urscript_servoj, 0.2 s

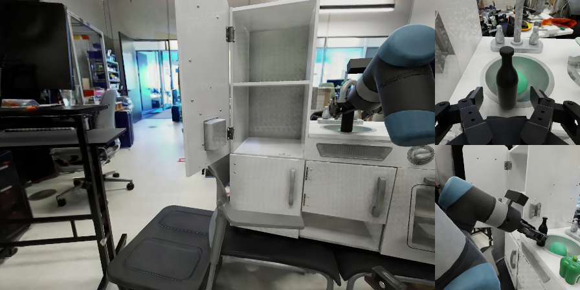R joints -200 -56 117 -211 -101 6, 673 -158 55, 72 -48 -50, -55 -84 0, 64. Camera 204 405 133, 92 -30 -25, -31 -95 -2
servoj([-3.4968, -0.9694, 2.0447, -3.6804, -1.7664, 0.1132])
rq_move(64)

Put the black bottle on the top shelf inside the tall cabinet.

servoj([-3.5054, -0.9330, 2.0042, -3.6783, -1.7595, 0.1078])
rq_move(63)
